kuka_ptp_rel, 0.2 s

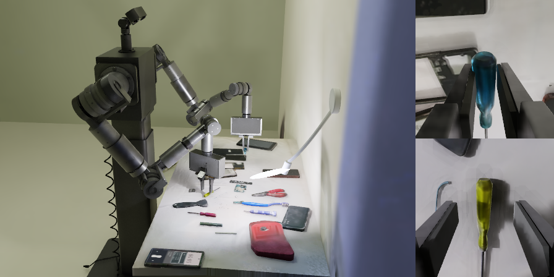R joints 123 -102 -109 -91 2 126 142, 341 -123 37, -1 1 -100, -87 49 1, 36. L joints -122 -85 130 -98 -33 112 -140, 498 250 79, 1 -14 -99, 100 0 1, 12. Camera 511 -1777 869, -9 93 -34, 100 10 0

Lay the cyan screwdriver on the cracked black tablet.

R: PTP_REL {A1 -0.13, A2 0.03, A3 -0.10, A4 0.00, A5 0.05, A6 -0.11, A7 0.14}
R: GRIP(35.7)
L: PTP_REL {A1 0.37, A2 3.09, A3 -6.06, A4 1.16, A5 -0.45, A6 -0.06, A7 4.82}
L: GRIP(0.0)
